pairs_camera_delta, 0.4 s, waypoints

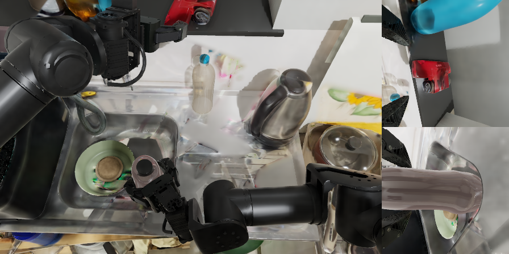R -137 119 765, -47 -30 83, -82 50 -28, 81. L -70 -258 631, 24 -53 82, 96 23 -13, 95. Camera 820, 0 -49 -87

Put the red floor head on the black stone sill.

R: position x=-3 y=+6 z=+10 rotation rx=-0.2 ry=-0.2 rz=-0.1 grip=-42 | L: position x=+0 y=+0 z=+0 rotation rx=-0.2 ry=+0.1 rz=+0.0
